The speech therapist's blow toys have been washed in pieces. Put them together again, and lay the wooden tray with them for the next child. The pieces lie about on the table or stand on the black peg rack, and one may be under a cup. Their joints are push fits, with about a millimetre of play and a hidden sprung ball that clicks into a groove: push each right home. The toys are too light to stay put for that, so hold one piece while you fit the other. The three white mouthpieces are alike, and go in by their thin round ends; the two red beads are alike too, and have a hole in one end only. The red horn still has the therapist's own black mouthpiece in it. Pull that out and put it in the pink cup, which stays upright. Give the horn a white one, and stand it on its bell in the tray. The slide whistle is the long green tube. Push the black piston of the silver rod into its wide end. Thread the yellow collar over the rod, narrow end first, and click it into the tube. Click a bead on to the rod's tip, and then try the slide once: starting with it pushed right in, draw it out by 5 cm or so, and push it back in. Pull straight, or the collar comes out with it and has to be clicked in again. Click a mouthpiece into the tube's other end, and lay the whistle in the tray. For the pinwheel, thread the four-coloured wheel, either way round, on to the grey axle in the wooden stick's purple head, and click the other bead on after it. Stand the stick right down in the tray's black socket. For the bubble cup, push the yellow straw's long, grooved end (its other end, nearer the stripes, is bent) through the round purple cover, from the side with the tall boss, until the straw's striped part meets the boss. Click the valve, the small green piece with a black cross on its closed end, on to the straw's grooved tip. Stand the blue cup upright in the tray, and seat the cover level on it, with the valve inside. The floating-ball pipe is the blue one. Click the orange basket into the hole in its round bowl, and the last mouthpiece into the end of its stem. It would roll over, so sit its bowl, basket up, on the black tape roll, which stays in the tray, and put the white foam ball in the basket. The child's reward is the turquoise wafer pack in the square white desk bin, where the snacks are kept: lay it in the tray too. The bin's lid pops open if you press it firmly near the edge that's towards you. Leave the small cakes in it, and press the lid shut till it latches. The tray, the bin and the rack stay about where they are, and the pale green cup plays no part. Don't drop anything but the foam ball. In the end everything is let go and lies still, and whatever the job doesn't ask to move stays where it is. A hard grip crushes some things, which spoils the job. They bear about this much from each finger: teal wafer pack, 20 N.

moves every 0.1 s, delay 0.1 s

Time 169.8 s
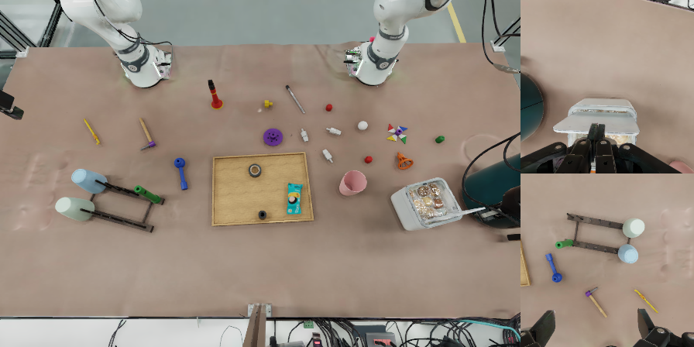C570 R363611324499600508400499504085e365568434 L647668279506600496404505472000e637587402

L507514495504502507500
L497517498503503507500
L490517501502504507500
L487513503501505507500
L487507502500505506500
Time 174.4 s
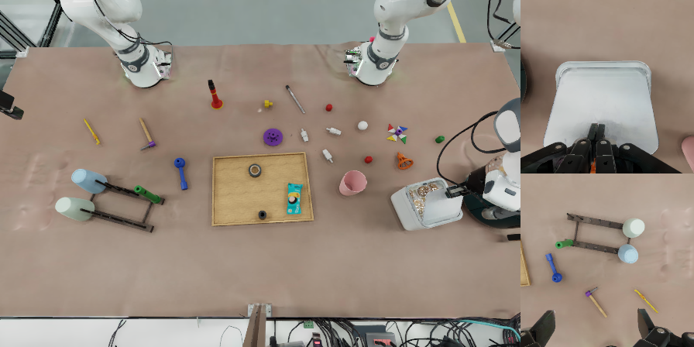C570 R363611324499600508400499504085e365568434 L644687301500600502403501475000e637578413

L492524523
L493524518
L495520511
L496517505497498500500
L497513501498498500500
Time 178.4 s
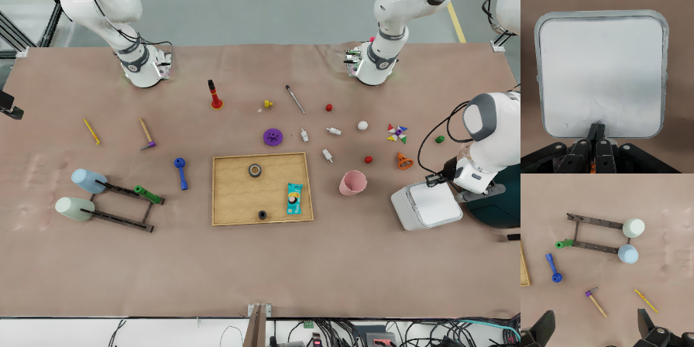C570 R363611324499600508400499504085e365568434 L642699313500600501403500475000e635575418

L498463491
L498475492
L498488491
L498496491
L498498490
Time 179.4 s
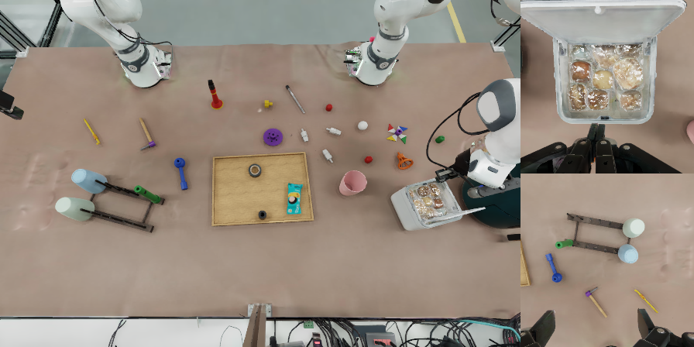C570 R363611324499600508400499504085e365568434 L642689313500600500403500475000e634573422

L498499491
L499501492
L500503494
L500504496
L500504497
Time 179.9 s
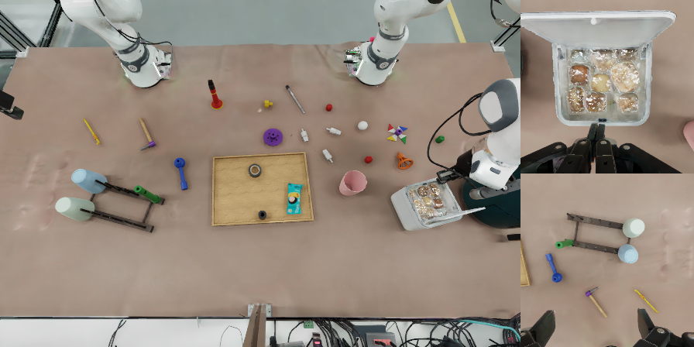C570 R363611324499600508400499504085e365568434 L641687311500600500403500475000e634573422

L500504497
L500503497
L500503497
L500503497
L500503497
L500503497
L500503497
L500503497
L500502498
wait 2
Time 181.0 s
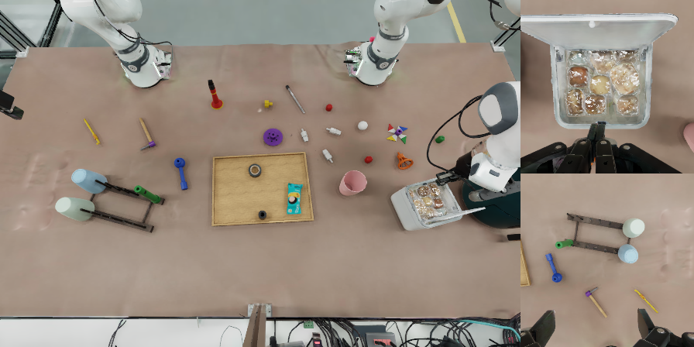C570 R363611324499600508400499504085e365568434 L641689311500600500403500475000e634574421

hold
hold
L505486484
L509472467
L514461451
L517457440
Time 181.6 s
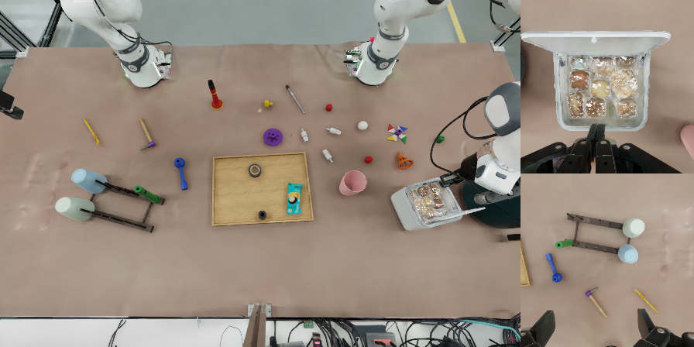C570 R363611324499600508400499504085e365568434 L642684307500600500403500474000e635575419

L519459435
L520462433
L521480435
L520495440500502498500
L516506454500503497500
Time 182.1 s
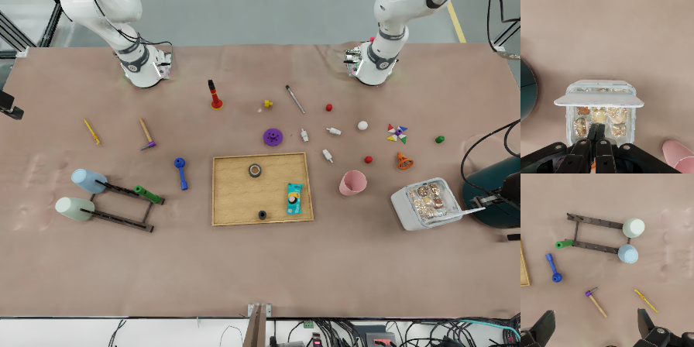C570 R363611324499600508400499504085e365568434 L647668287497600500404497472000e638583407

L512519469500503496500
L509523482500503495500
L509522492500504494500
L509518495500504494500
L510512496499503494500
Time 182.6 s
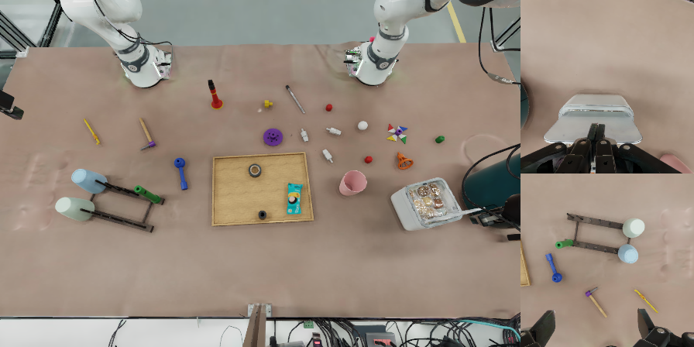C570 R363611324499600508400499504085e365568434 L648675278494600501404495471000e640592397

L510510496499503494500
L510510496498503493500
L510511496498503493500
L510512497498504493500
L510513499499503494500
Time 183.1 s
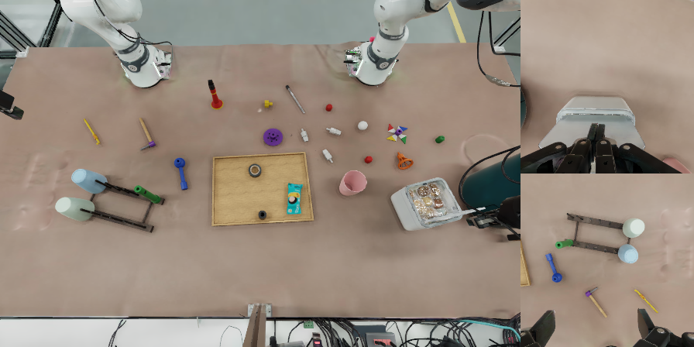C570 R363611324499600508400499504085e365568434 L648678278494600501404495471000e640594396

L510512499499503494500
L510509500499503494500
L509506499498503494500
L509504500498504494500
L509503500498504494500
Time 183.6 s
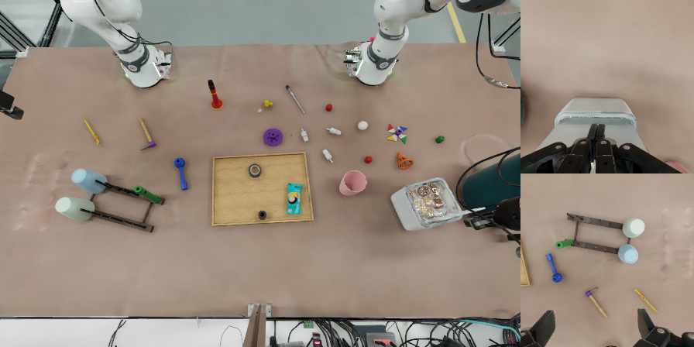C570 R363611324499600508400499504085e365568434 L648681277494600501404495471000e641595395

L509503501499504494500
L509502501499504494500
L509502501499504494500
L509502501499504494500
L509502501499504494500
L507502501499503495500
L504501502499502496500
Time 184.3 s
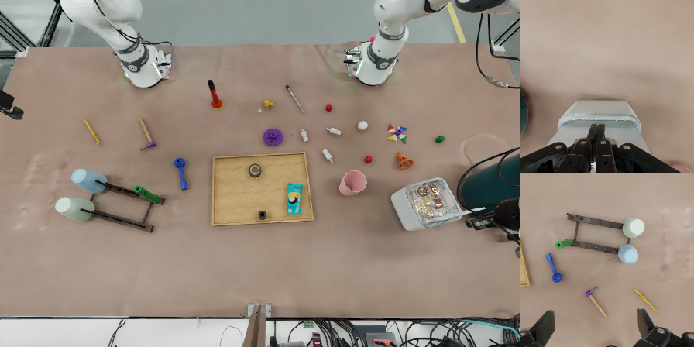C570 R363611324499600508400499504085e365568434 L649681277497600501404498473000e640595395

L502500503
L502498503
L502497503
L502496504
L502496504
L502496504
L502496504
L502496504
L501497504
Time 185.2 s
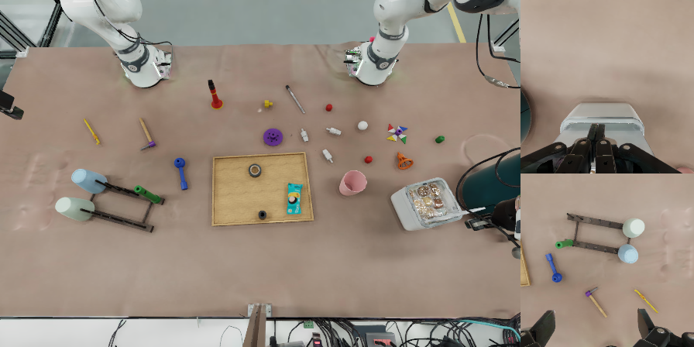C570 R363611324499600508400499504085e365568434 L650682277499600500403499474000e640594395

L501497504
L500497503
L500498502
hold
hold
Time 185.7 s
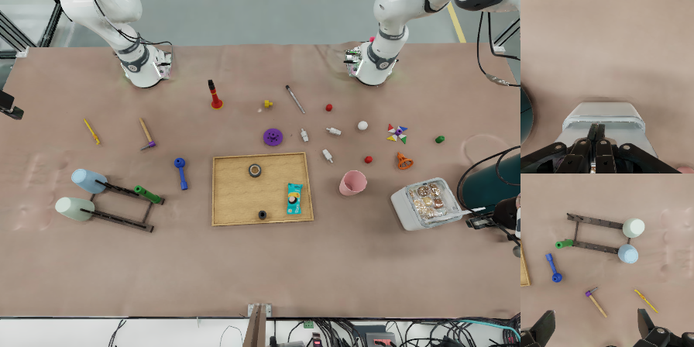C570 R363611324499600508400499504085e365568434 L650682277500600500403500474000e639593396

hold
L498500510
L495500518
L493501529
L491500537
L489501542
L489502545
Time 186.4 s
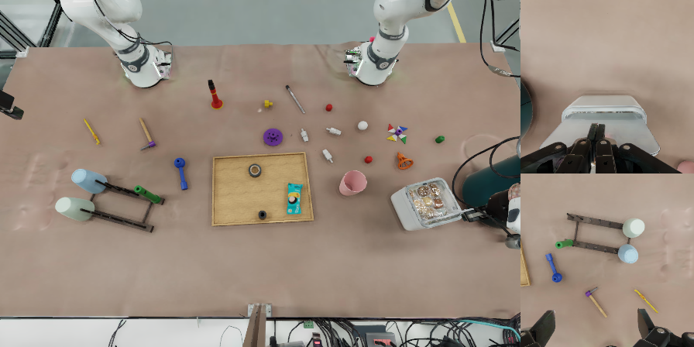C570 R363611324499600508400499504085e365568434 L649682283501600500403501475000e638588401

L488505545
L488508544500498502500
L488513542500497502500
L487516539500497503500
L488520536500496503500
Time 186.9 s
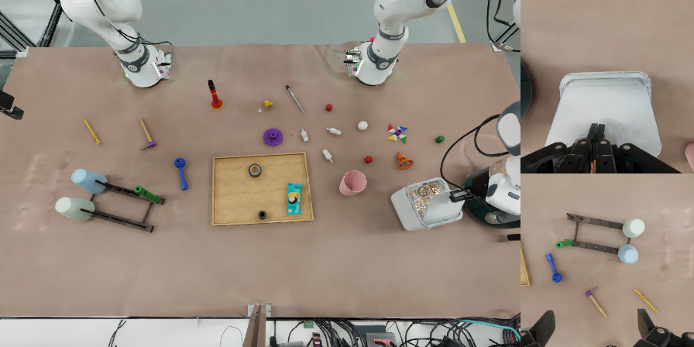C570 R363611324499600508400499504085e365568434 L645686298503600500403503477000e636579411

L488522532500496503500
L489523527500496503500
L489523522499495503500
L491520515499495503500
L492517509499495503500
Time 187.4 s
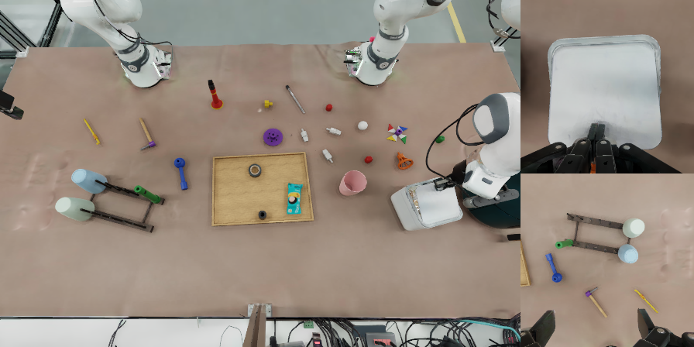C570 R363611324499600508400499504085e365568434 L643695308503600501403503478000e635576416

L494513505500496503500
L494510502500496503500
L495508500500496503500
L495508498499496503500
L496507497499496503500
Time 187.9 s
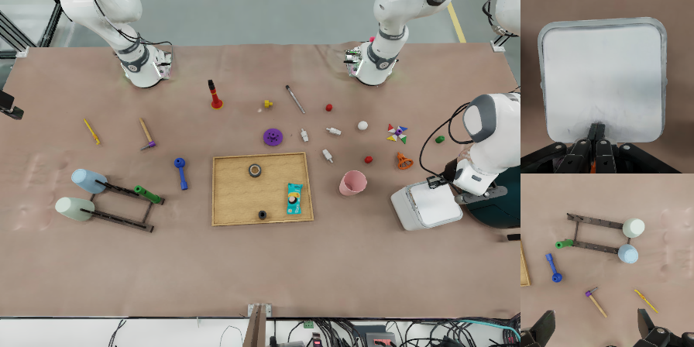C570 R363611324499600508400499504085e365568434 L642700311503600501403503478000e635576417

L496507496500496503500
L496507496500496503500
L496507495500496503500
L496508495500496503500
L496510494500496503500
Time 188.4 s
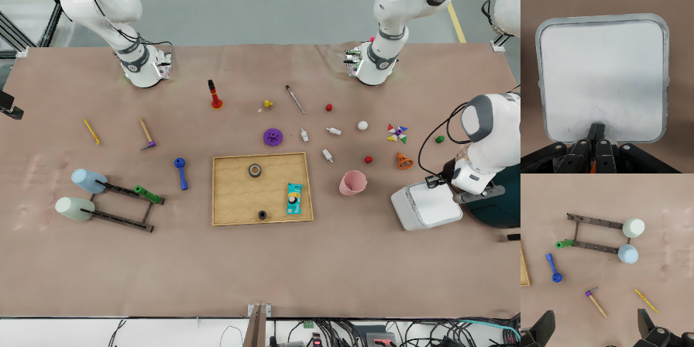C570 R363611324499600508400499504085e365568434 L642701312502600500403502478000e635576417

L496510494500496503500
L496511494500496503500
L496512493500496503500
L496513493500496503500
L496513492500496503500
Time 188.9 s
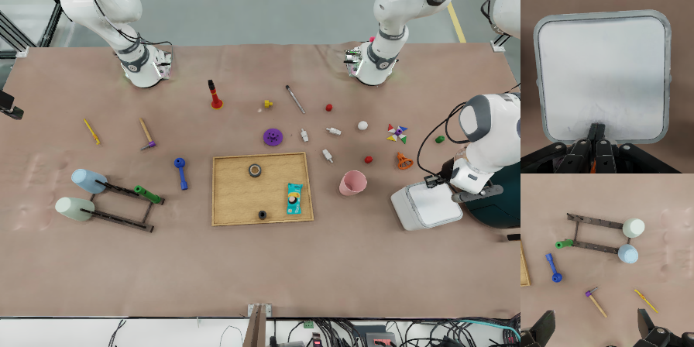C570 R363611324499600508400499504085e365568434 L642702313502600500403502478000e635576417

L496514492501496503500
L496513492501496503500
L496512492501496503500
L496512491501496503500
L496512492501496503500
L496512491501496503500
L496512491501496503500
L496512491501496503500
L496512491501496503500
L496512491501496503500
L496512492501496503500
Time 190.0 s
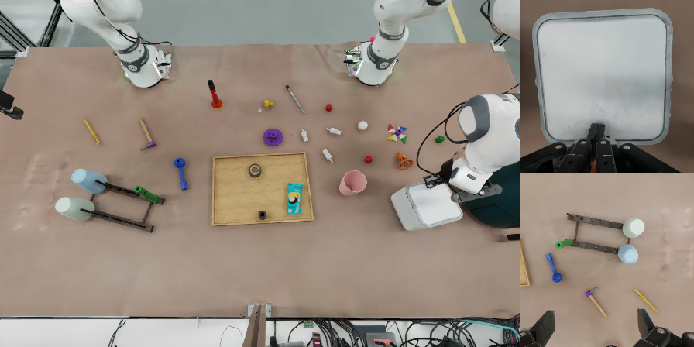C570 R363611324499600508400499504085e365568434 L642703313502600499403502477000e635576416

L496512492501496503500
L496512492501497503500
L496511492501497503500
L496511492501497503500
L496507492501497503500
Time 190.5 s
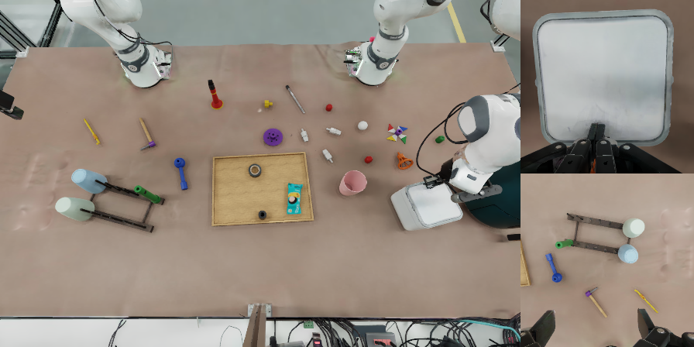C570 R363611324499600508400499504085e365568434 L642703313502600499403502477000e635576416

L496504492501497503500
L496497492501497503500
L496490492501497503500
L496479492501497503500
L496468493501497503500
L495457494501497503500
L494449495500497503500
L494457497500498503500
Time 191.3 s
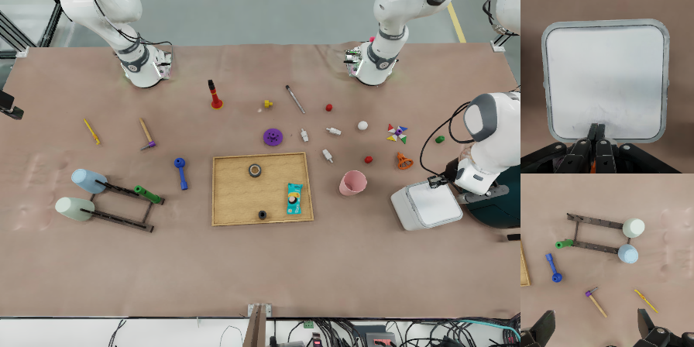C570 R363611324499600508400499504085e365568434 L643698311503600500403503476000e635575417

L493469498500498503500
L492482499501498503500
L491490498501498504500
L491493498501498504500
L491493497501498504500
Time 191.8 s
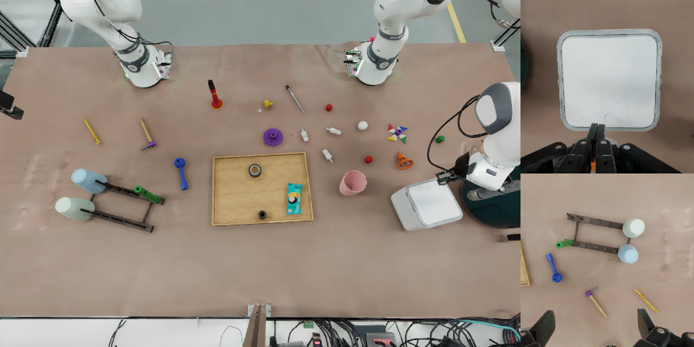C570 R363611324499600508400499504085e365568434 L643690311503600500403503475000e634573421

L491493497501499504500
L491493497501499504500
L491493497500499504500
L491493496500499504500
L491493496500499504500
L491493496500499504500
L491493496500499504500
L491493496500499504500
L493493496
L497494497
L500495499
L501498500
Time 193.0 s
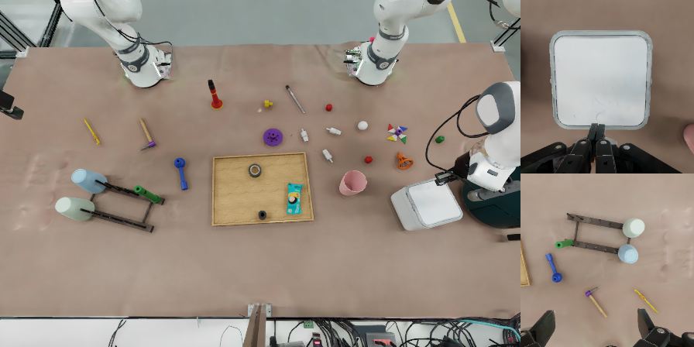C570 R363611324499600508400499504085e365568434 L641689311500600500403500474000e634573421

hold
hold
hold
hold
hold
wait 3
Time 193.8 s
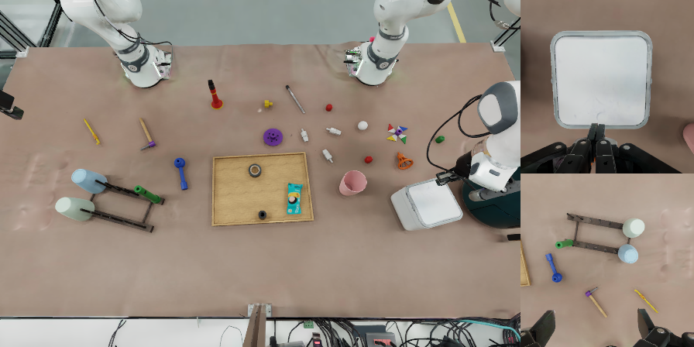C570 R363611324499600508400499504085e365568434 L641688311500600500403500474000e634573421

hold
hold
R507513498499505506460 L492503509502508500540
R514526496497511511460 L483505518503515501540
R514525496497510511460 L484505516502514501540
R519534497496511514473 L480506522502516502531
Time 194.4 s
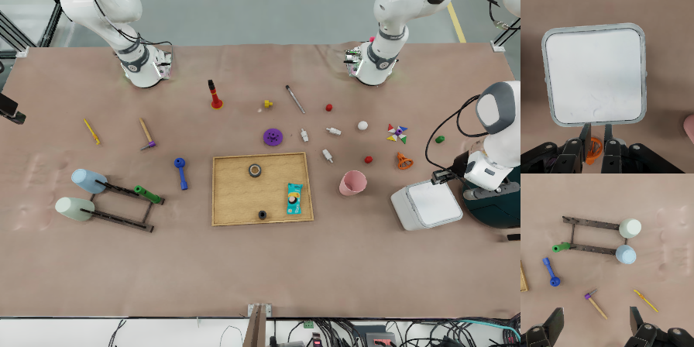C570 R365614323495600507401495510063e365568434 L639689312499600502402499482022e634573421

R518537499495513516486 L479507528503519502518
R512528501495511513500 L484504525502515501505
R514531502494512513500 L482504528502517501500
R514533501493513515500 L480504530502520502500
R509525502493510512500 L485503526501516501500
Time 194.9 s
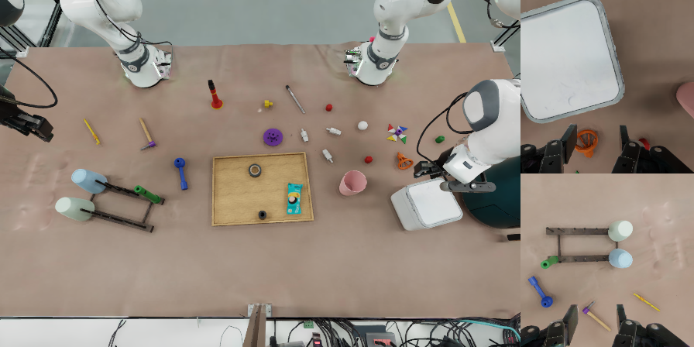C570 R372625321481598505405480525042e368568435 L631692318497600506400496504047e633572423

R514530502492511514500 L482504528501517502500
R516533501491513515500 L480505530501519502500
R511526501492510512500 L485504525501515502500
R515531499492510513500 L482505527501517502500
R515535496490512514500 L480505529501520502500
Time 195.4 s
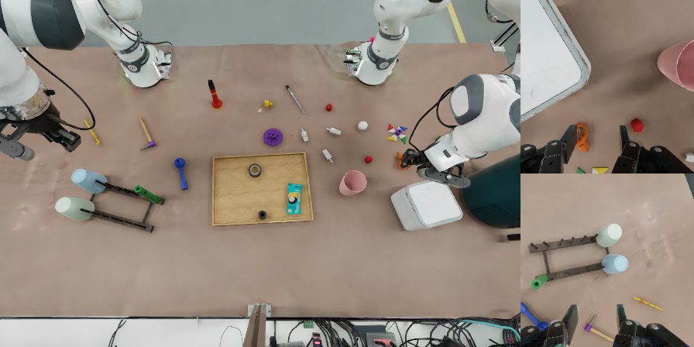C570 R378635321466594502414468540042e371568435 L624694326494599510404492527047e631571426

R511529495492509512500 L484503524501516502500
R515534494491510513500 L481504527501517502500
R517537493489511514500 L479504529501519503500
R513529493491509511500 L484503524500515502500
R517533493490509512500 L481504527500517503500
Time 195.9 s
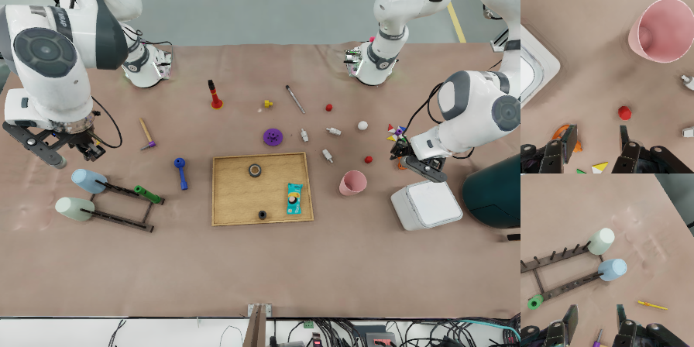C570 R383646319451587498427460556042e374569431 L616696333492599514413486548047e629570428

R518535493488510514500 L479504529500520503500
R513527494490508511500 L484503524500516502500
R516532495489508512500 L482504527500517503500
R517535494488509514500 L480504529500519504500
R512526495490507511500 L485503524500515503500
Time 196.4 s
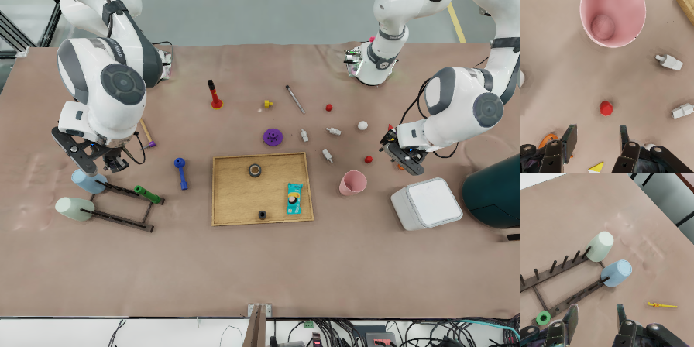C570 R389657317439579494440459569042e379573425 L609698341490598518427481566047e628569430

R516531496489508513500 L482503527500517503500
R518532494487509514500 L480504529500519504500
R514523494489508512500 L484502524500515503500
R518528493488508512500 L482503526500517504500
R520531491486509514500 L481504528500519504500
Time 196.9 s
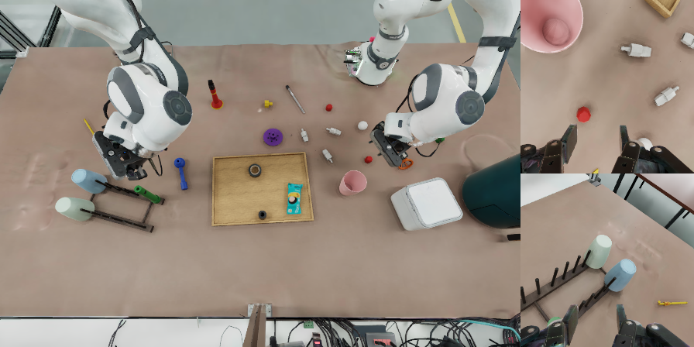C570 R395668317428569491454462580042e385578418 L601701348488597522445476580047e626569432

R515523491488507511500 L485503523499515503500
R518528490487507513500 L483504526499516504500
R519531489485507514500 L481504528499519505500
R514523490488506511500 L486502523499515504500
R518528490486506512500 L484503525498516504500
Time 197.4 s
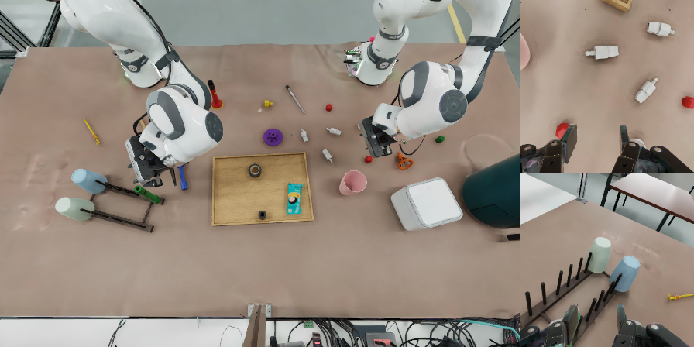C570 R401679315419557488466470589042e394587410 L594703356487596526467471590047e625568433

R519530489484506514500 L481504527498518505500
R515522490486505511500 L486503523498515504500
R518528490485504513500 L483504525498517505500
R520532489483505514500 L482504527498519506500
R515523490486504511500 L486503521498514505500
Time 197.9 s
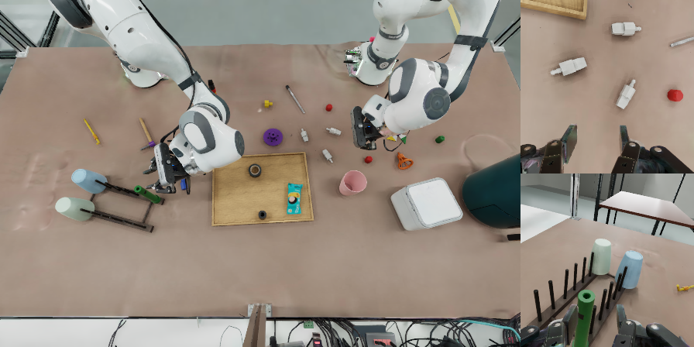C570 R407689314411544486476482595042e404600404 L587705363485594530490468594047e623568434

R516528489485503512500 L484504524498516505500
R515531488483503513500 L482505526497518506500
R505526488486502511500 L478506530497522508500
R496523488490501508500 L476508532497523509500
R493514490494500505500 L475508532497524509500
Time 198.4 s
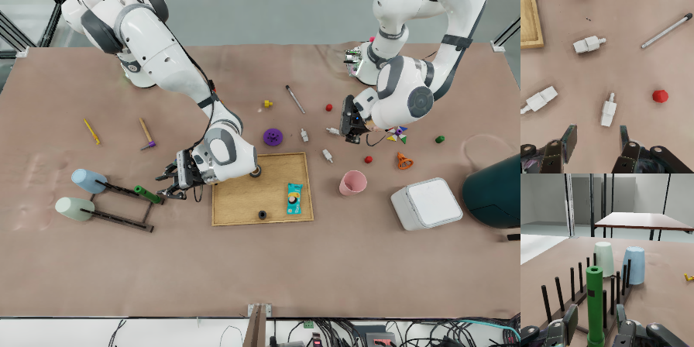C570 R411700312406530484482496598042e413615401 L578707372482592535516468593047e622568435

R493503492497500503500 L476509532496524510500
R497497494 L475509531496523510500
R501496495 L476510530496523510500
R501497497 L476511530496523510500
R500498498 L475512530496523511500
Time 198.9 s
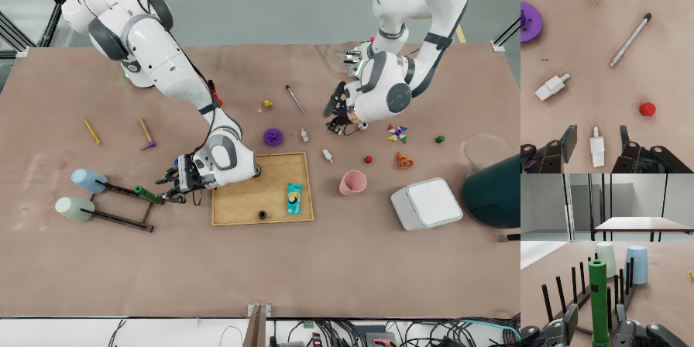C570 R409703310405527483483499598042e415619400 L567709384480590540549474583047e619568436

R500499498 L474513529496523512500
L474514529496523512500
L474516529496523512500
L475518528497522512500
L481517521498515509500
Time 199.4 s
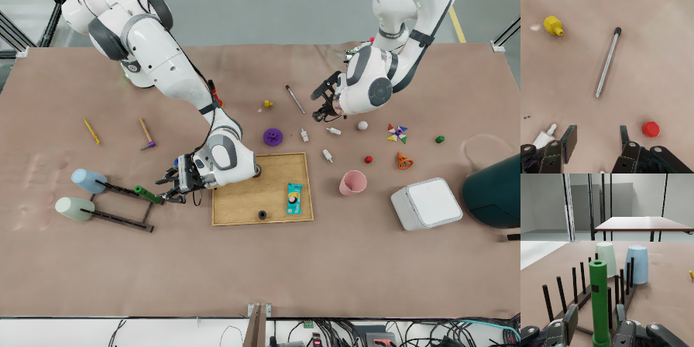C570 R409702310405527483483499598042e415619400 L557711395478587543575487565047e617568437

L484517518498513508500
L486517515498512507500
L487517514498511506500
L488516513498510505500
L490517511498506504500
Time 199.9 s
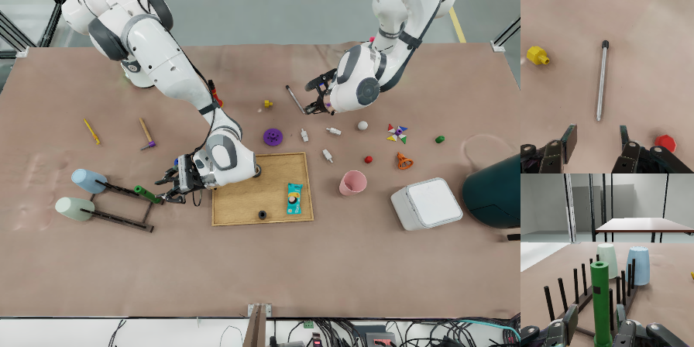C570 R409702310405526483482500598042e415619400 L551714401477586546587497550047e616569434

L493517509499503502500
L495517508
L497517507499501500500
L496517507
L497517507
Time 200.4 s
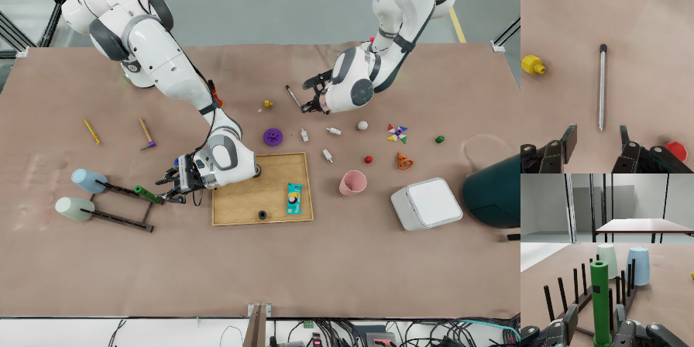C570 R409702310405526483482500598042e415619400 L548716404476585547589499546047e615570432

L498514506
L499512505
L500510503
L500509502
L500509502
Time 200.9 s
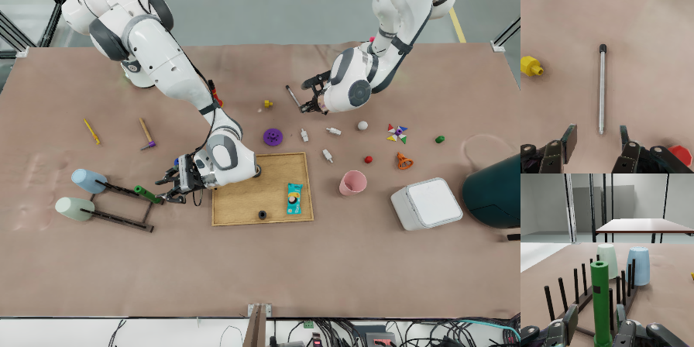C570 R409702310405526482482500598042e415619400 L548718405476585548589500545047e614570430

L500509502
L500509502
L500508503
L500506502
L501503501
hold
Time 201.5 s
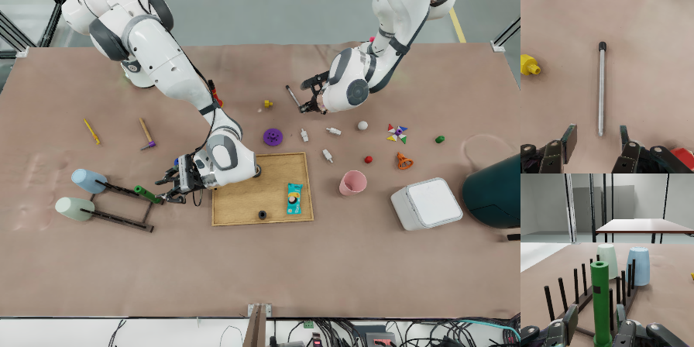C570 R409702310405526483482499598042e415620400 L547720406477585546589500545047e614571429

L501500498
L501499498
L501499498
L501499498
L501499498
L501499498
L501499498
L501499498
hold
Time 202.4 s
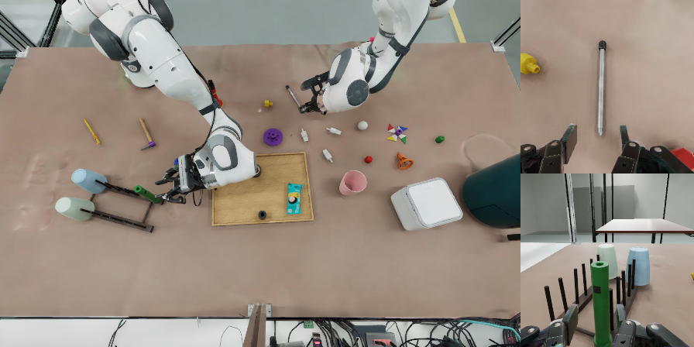C570 R409702310405526483482499598042e415620400 L548721406477585546589500546047e614571429

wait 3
R490501500500499499500 L496506505
R481503499500498498500 L493513510
R481503499 L494514510
R477504499501497498500 L494518512
R476503500500497497500 L494520513
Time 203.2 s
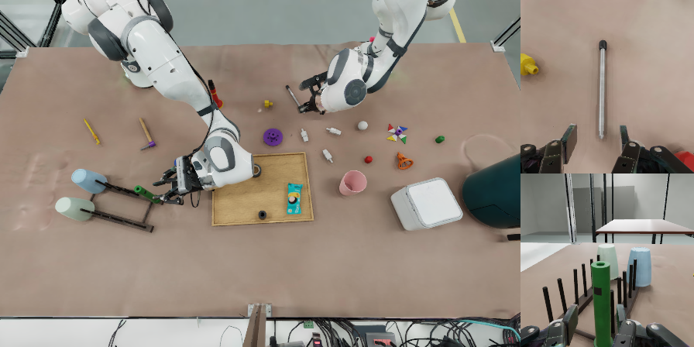C570 R407703309405525483482499598042e414619399 L547722407477586546589500545047e613572428

R478501501500497497500 L495518511
R480500502500497497500 L495517511
R482500502499498497500 L495514510
R484500503499498497500 L496512509
R485501503499498497500 L496511508
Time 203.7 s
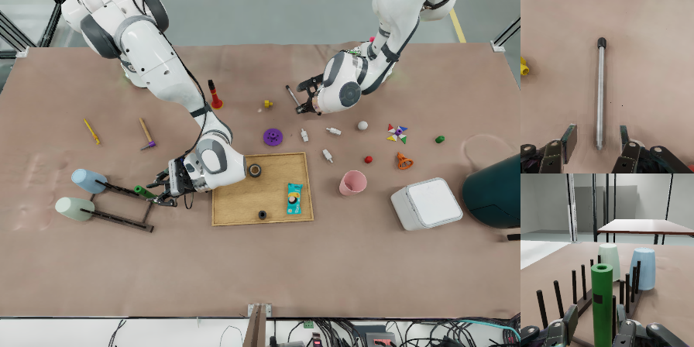C570 R401705307405526482481497598042e412617399 L545728410477586546589499545047e611574423

R485501502498498497500 L496511508
R487501503498498497500 L497508507
R488500503498498497500 L497508507
R489500503498498497500 L497507507
R491499504498499497500 L497505506
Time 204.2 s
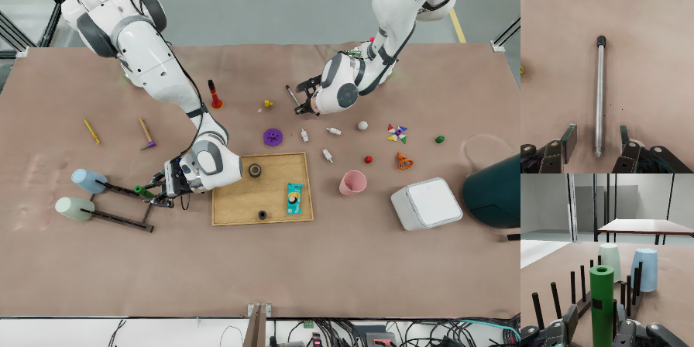C570 R398705307405526481480497598042e411616398 L545731411477586546589499545047e610576420

R492499504498499497500 L497504505
R494499504498499497500 L498503504
R494499504498499497500 L498502504
R494499504498498497500 L498502504
R494499504498498497500 L498502504
R494499505498499497500 L498502504
R494499505498499497500 L498502504
R495499505498499497500 L498502503
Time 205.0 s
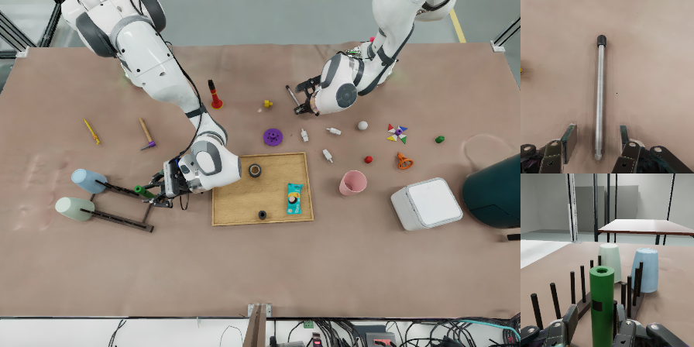C570 R397706306405525481480497598042e411616398 L544731412477586546589499546047e610576420

R495499505498499497500 L500501502
R495499505498499497500
R495499505498499497500
R495499505498499497500
R494499505499499498500
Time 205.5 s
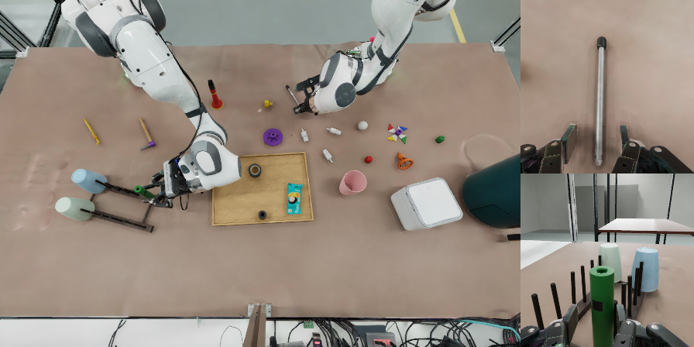C570 R397705306405526481480498598042e410615398 L544732413477586546589499545047e610576419

R494500506
R495502506
R496505505
R497506505
R498506504
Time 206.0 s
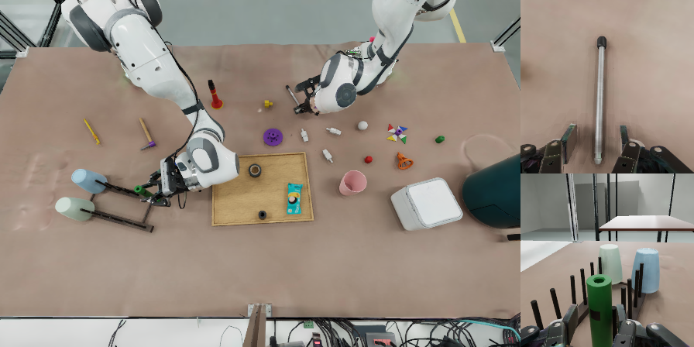C570 R396704307406527480479500598042e409612399 L544732412477585546589499546047e610576419

R498505503
R499504502
R499504502
R499504502
R499503502
R499503502
R499503502
R499503501
R499502501
R499502501
R499502501
hold
R500503502
R500504502
